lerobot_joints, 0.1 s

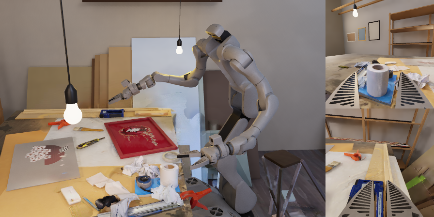R joints -64 -26 20 -110 30 -42 -8, 593 -525 103, 84 -26 -47, -26 -96 7, 33. L joints 91 16 -23 -94 -30 -27 -17, 434 503 111, 99 12 -3, 12 -99 -1, 110. Camera 982 1685 855, -32 -88 -34, -94 34 0
{"right_j1.pos": -63.8, "right_j2.pos": -26.4, "right_j3.pos": 20.2, "right_j4.pos": -110.3, "right_j5.pos": 29.7, "right_j6.pos": -41.8, "right_j7.pos": -7.6, "right_grip.pos": 27, "left_j1.pos": 90.7, "left_j2.pos": 16.1, "left_j3.pos": -23.0, "left_j4.pos": -93.5, "left_j5.pos": -29.7, "left_j6.pos": -26.6, "left_j7.pos": -16.5, "left_grip.pos": 92}

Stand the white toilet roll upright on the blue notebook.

{"right_j1.pos": -63.8, "right_j2.pos": -26.4, "right_j3.pos": 20.2, "right_j4.pos": -110.3, "right_j5.pos": 29.7, "right_j6.pos": -41.8, "right_j7.pos": -7.6, "right_grip.pos": 28, "left_j1.pos": 90.7, "left_j2.pos": 15.9, "left_j3.pos": -23.1, "left_j4.pos": -93.6, "left_j5.pos": -29.9, "left_j6.pos": -26.4, "left_j7.pos": -16.2, "left_grip.pos": 93}
